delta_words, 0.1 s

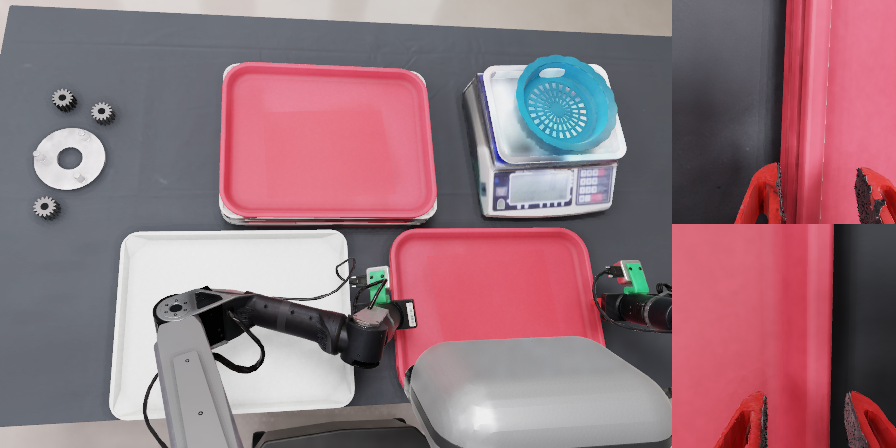R 674 940 122, -1 96 27, 100 -1 4, 24. L 235 946 109, 43 84 33, 88 -47 5, 24. Camera 1010, 12 95 28, 99 -13 0

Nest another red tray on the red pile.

R left 15 up 6 away 9 tipleft 1 open 1 L left 11 up 5 away 11 tipaway 0 open 1
